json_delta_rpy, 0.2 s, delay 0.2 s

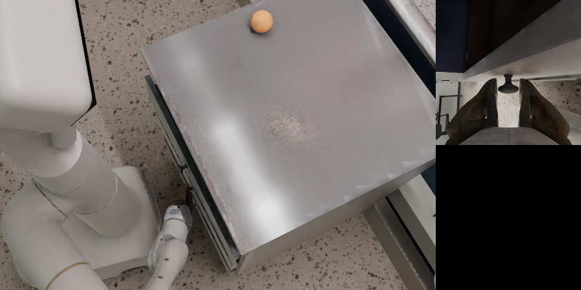R 260 -13 -412, 39 80 -46, 10 -53 -84, 32. Camera 264 -400 1003, 9 34 -94, 97 -25 0

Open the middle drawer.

{"arm": {"position": {"x": -13.5, "y": -2.2, "z": 0.0}, "grip": 0.00}}
